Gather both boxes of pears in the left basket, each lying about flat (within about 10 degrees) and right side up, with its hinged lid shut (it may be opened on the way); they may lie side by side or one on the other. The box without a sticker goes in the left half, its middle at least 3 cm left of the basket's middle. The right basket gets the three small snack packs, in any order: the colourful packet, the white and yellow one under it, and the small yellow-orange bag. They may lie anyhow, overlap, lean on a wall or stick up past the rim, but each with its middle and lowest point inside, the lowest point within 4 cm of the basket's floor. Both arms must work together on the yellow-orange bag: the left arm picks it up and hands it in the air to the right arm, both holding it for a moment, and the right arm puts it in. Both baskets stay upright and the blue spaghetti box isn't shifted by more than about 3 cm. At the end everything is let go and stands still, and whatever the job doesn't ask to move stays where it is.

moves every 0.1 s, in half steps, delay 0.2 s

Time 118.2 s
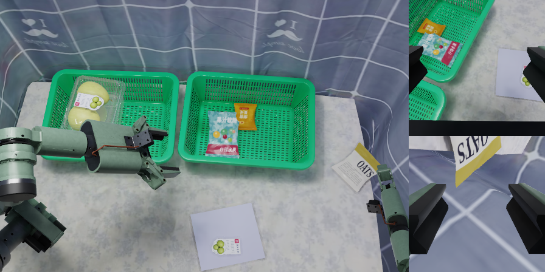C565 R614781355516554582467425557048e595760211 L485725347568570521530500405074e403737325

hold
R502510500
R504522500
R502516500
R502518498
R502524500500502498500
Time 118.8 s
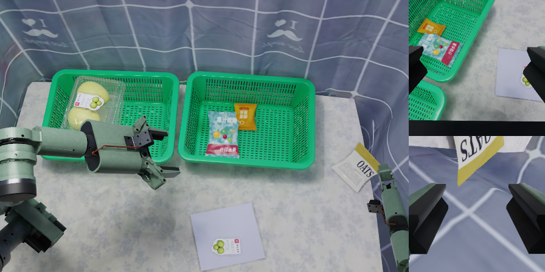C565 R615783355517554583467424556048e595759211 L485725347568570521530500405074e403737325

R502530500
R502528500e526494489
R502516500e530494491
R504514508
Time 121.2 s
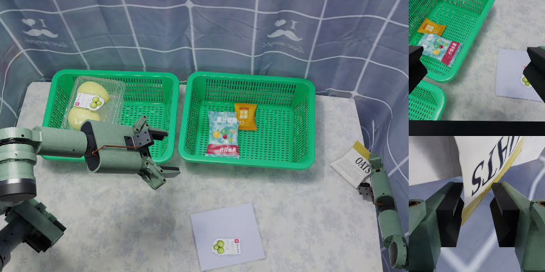C565 R615793370517553583468424556020e598764223 L485725347568570521530500405074e403737325

R496486504498502498488
R496470506498504498489
R494458508500506500490e487506527
R491442512496506502492e488510549
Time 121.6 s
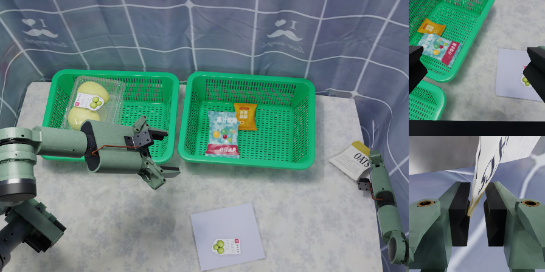C565 R614789372518553583468424556010e597764227 L485725347568570521530500405074e403737325

R491430514492506500500
R483410521488504503500
R477400523482504507500
R465398528480502507500
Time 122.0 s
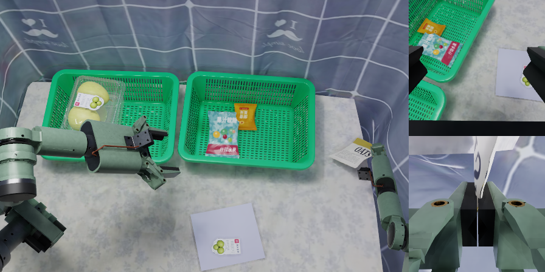C565 R612778374521558578471427562001e593766241 L485725347568570521530500405074e403737325

R453402532482498505500e492466689
R441406535484494505500e492452673
R434416535486492505500
R426424535486490505500
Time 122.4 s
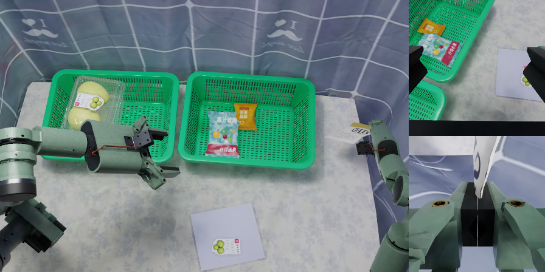C565 R604758379519570569474436572000e588762276 L485725347568570521530500405074e403737325

R420426536486488505500
R437442527490492504500
R453456520494494504500
R478478511
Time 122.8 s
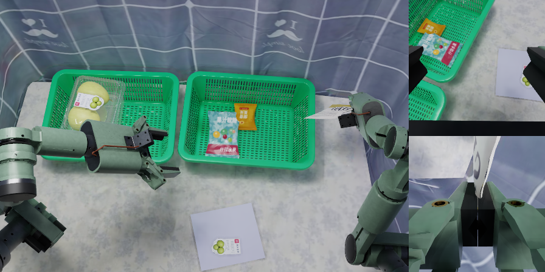C565 R588742386511577562470443577000e582749303 L485725347568570521530500405074e403737325

R494492504e507492512
Re510498504
hold
hold
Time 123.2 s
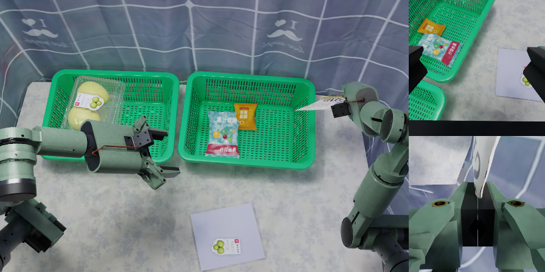C565 R584738388509579561469444577000e580744310 L485725347568570521530500405074e403737325

hold
R496506504500500498500e502504496
R483526515502496496500e501518478
R465552526506492492500e500538452
R441574531510490492500e499550432
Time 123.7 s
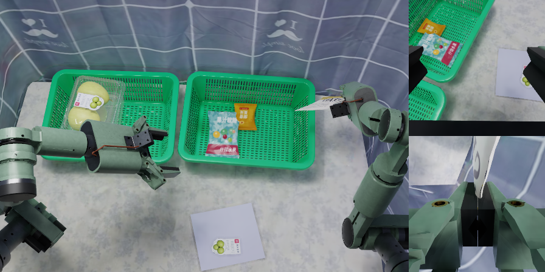C565 R583740389510578561468444577000e580745308 L485725347568570521530500405074e403737325

R419592526510486496500e500554418
R404604512510484500500e500554408
R396604501510484502500e500546408
R395598487506484506500e500538416
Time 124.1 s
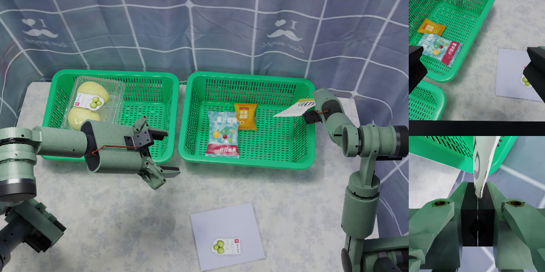C565 R570756395508573568460440569000e581754294 L485725347568570521530500405074e403737325

R411578480504486506500e499526434
R445548484502490504500e500516458
R478520491e499506484
R496504498
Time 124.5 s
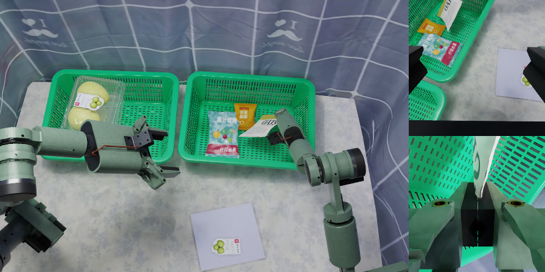C565 R550774393498570571455436562000e580762279 L485725347568570521530500405074e403737325

hold
hold
hold
R500500500500500500522
R500500500500500500522
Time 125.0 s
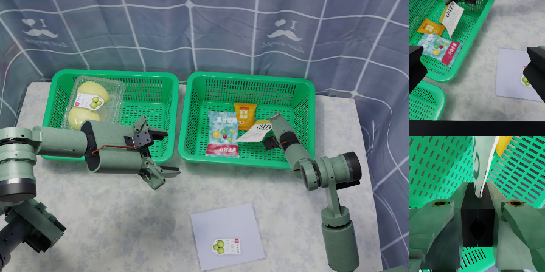C565 R548776392497570571454436561000e581762277 L485725347568570521530500405074e403737325

R500500500500500500519
R500500500500500500506
hold
hold
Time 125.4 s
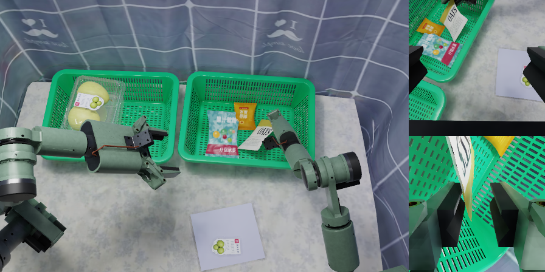C565 R548776392497570571454436561021e581762277 L485725347568570521530500405074e403737325

hold
R501486488500500500513
R503474474500502500513
R502454464500500500519
R504438458500500500512e511494524
